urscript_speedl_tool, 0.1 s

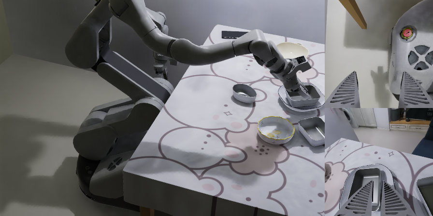R 592 1243 1697, 61 75 26, 15 21 -97, 22. L 3 1628 2301, 5 100 -1, -28 0 -96, 119. Base. Camera 1330, 0 61 79, 100 0 0

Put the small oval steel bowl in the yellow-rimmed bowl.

speedl(in_tool([-0.093, -0.092, -0.159, 0.04, -0.14, -0.37]), a=5) # right
rq_move(178) # right
speedl(in_tool([0.000, 0.000, 0.000, 0.00, 0.00, 0.00]), a=5) # left
rq_move(2) # left
set_base([0.000, 0.000, 0.00])
